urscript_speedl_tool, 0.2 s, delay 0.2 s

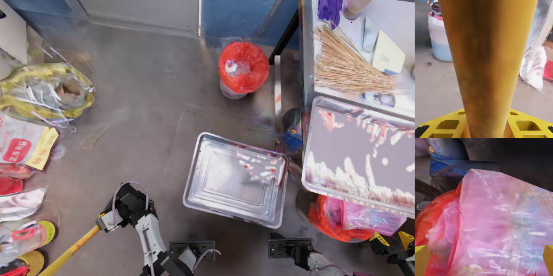R 716 757 -192, 1 54 84, 100 -1 -1, 94. L -370 839 -153, -86 21 -46, -50 -16 85, 22. Camera 1170, 5 97 22, 100 -5 0

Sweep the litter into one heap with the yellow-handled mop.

speedl(in_tool([0.000, 0.000, 0.000, 0.00, 0.00, 0.00]), a=5) # right
rq_move(0) # right
speedl(in_tool([0.085, 0.020, -0.008, 0.01, -0.01, -0.04]), a=5) # left
rq_move(255) # left
